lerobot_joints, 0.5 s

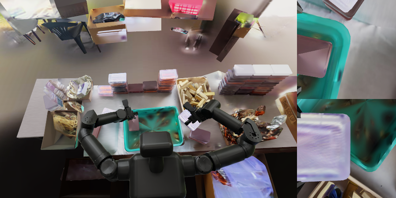R joints 88 -103 -80 -120 -97 70 -11, 356 -310 257, 15 13 -98, 65 -76 0, 90. L joints 97 138 61 -98 148 3 54, 458 186 129, 23 5 -97, 28 -96 2, 106. Camera -41 34 1436, 46 -2 -89, -5 -100 -1
{"right_j1.pos": 87.7, "right_j2.pos": -103.2, "right_j3.pos": -79.9, "right_j4.pos": -120.3, "right_j5.pos": -97.2, "right_j6.pos": 69.6, "right_j7.pos": -11.4, "right_grip.pos": 85, "left_j1.pos": 97.4, "left_j2.pos": 138.1, "left_j3.pos": 60.9, "left_j4.pos": -97.7, "left_j5.pos": 148.5, "left_j6.pos": 2.7, "left_j7.pos": 54.1, "left_grip.pos": 99}

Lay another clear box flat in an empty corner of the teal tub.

{"right_j1.pos": 87.7, "right_j2.pos": -103.2, "right_j3.pos": -79.9, "right_j4.pos": -120.3, "right_j5.pos": -97.2, "right_j6.pos": 69.6, "right_j7.pos": -11.4, "right_grip.pos": 70, "left_j1.pos": 108.5, "left_j2.pos": 125.3, "left_j3.pos": 83.3, "left_j4.pos": -92.9, "left_j5.pos": 161.5, "left_j6.pos": -20.6, "left_j7.pos": 70.6, "left_grip.pos": 100}
